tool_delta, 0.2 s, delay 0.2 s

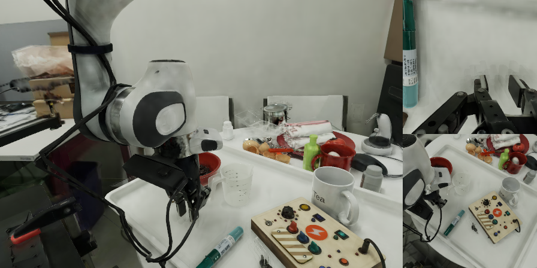R -61 391 455, 0 100 -1, -79 0 62, 33. Camera 425, -3 39 92, 100 8 0

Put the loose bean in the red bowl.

R486542499500500500499
